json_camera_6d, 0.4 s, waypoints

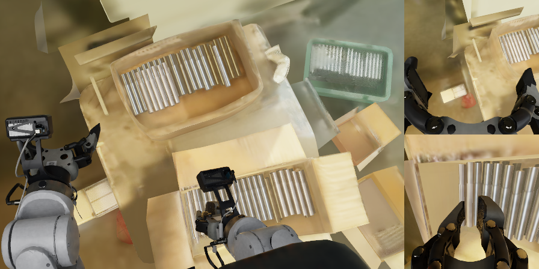R 2 174 1107, -46 -12 88, 88 -13 45, 17. L -258 -11 941, -7 -72 69, 99 -10 -1, 121. Camera 1170, 0 -17 -99
{"right": {"position": [0.002, 0.174, 1.107], "rotation": [-0.062, -0.984, -0.169, 0.884, -0.133, 0.449], "gripper": 0.017}, "left": {"position": [-0.258, -0.011, 0.941], "rotation": [-0.077, -0.690, -0.720, 0.995, -0.102, -0.008], "gripper": 0.121}}

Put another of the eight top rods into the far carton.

{"right": {"position": [-0.004, 0.171, 1.117], "rotation": [-0.067, -0.984, -0.168, 0.878, -0.138, 0.458], "gripper": 0.016}, "left": {"position": [-0.258, -0.011, 0.941], "rotation": [-0.077, -0.690, -0.720, 0.995, -0.102, -0.008], "gripper": 0.121}}
